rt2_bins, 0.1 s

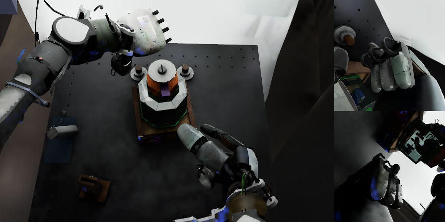R 420 -75 121, 92 28 26, -37 51 78, 68, tips 37 118 69, 41 24 77, 23 74 2, 36 73 -13, 47 71 -29. L 631 44 66, -6 -8 -99, 66 -75 2, 36, tips 34 -102 78, 32 -38 80, 25 -73 17, 41 -70 5, 56 -67 -8. Camera 165 -14 701, 46 -1 -89, -2 -100 0

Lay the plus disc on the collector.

0 128 128 128 128 128 128 60 128 128 128 128 128 128 128 128 128 128 128 128 128 128 128 128 127 126 128 128 128 164 128 128 128 128 128 128 128 128 128 128 128 128 128 128 128
